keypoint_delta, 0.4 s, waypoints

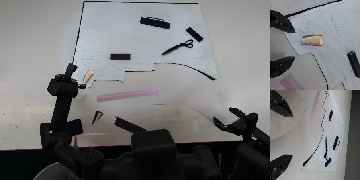R 467 914 236, -38 57 73, 89 2 46, 108. L -390 1065 475, 20 90 39, 88 1 -47, 76. Camera 1141, -1 93 37, 100 1 0

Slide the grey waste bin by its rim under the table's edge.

L496504334493494540471490507
